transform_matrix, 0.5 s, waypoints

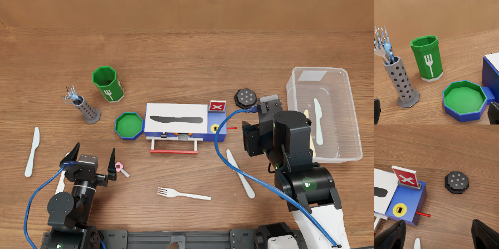R 291 -201 238, 73 14 -67, 23 -97 5, 58. L 244 226 154, 98 -10 -15, -13 -98 -18, 93. Camera 53 -32 861, 35 1 -94, -1 -100 -1
right matrix: 0.648 0.229 0.726 0.291 0.192 -0.972 0.135 -0.201 0.737 0.052 -0.674 0.238; gripper: 0.058
left matrix: 0.128 -0.127 0.984 0.244 -0.193 -0.976 -0.101 0.226 0.973 -0.177 -0.149 0.154; gripper: 0.093

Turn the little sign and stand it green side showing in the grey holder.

right matrix: 0.738 0.458 0.495 0.346 0.442 -0.883 0.157 -0.164 0.509 0.103 -0.854 0.255; gripper: 0.042
